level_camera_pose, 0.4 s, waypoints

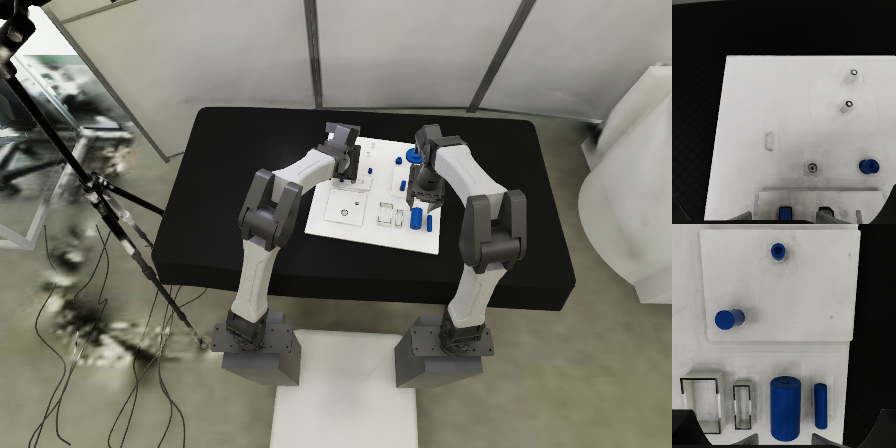R 225 875 512, 2 99 17, 98 1 -18, 44. L 9 916 660, 12 77 63, 98 -1 -18, 53. Camera 955, -1 88 47, 100 1 0
R556719378502599517598501482044 L502729415512577563598499482053

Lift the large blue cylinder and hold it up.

R557728380503599517598500481045 L501718406518575564596501472056
